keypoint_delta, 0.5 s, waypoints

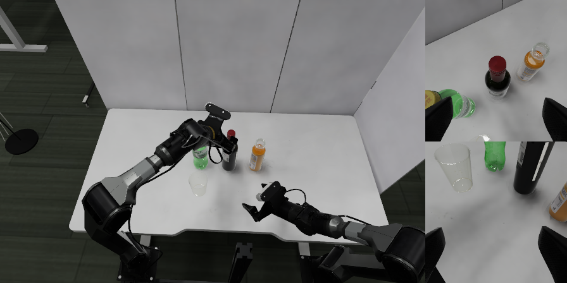R 140 888 378, -58 58 58, 71 0 71, 95. L 20 728 515, 34 79 51, 83 0 -55, 91. Camera 1024, -1 82 57, 100 1 0

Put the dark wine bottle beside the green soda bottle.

done
